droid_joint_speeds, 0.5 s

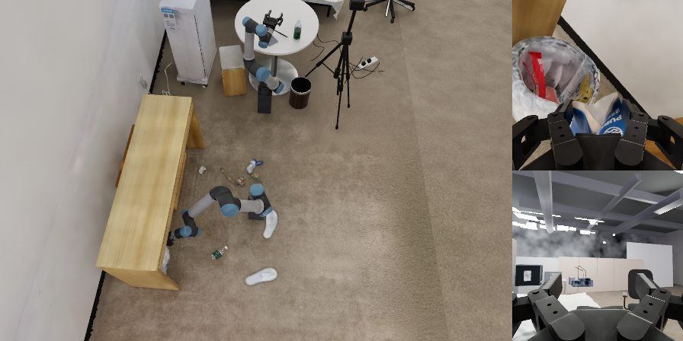R joints -131 -58 -36 -247 -112 -174, -67 -614 1212, -30 -91 30, -95 32 2, 85. L joints 208 -49 89 -180 -106 -30, 699 1041 470, 78 9 -62, 51 -67 54, 56. Camera -81 1750 3136, 3 -45 -89, -100 -7 0

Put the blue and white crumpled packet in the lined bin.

[0.00, 0.00, 0.00, 0.00, 0.00, 0.00, 0.00, -0.13, 0.55, -0.53, -0.53, 0.56, 0.57, 0.78]
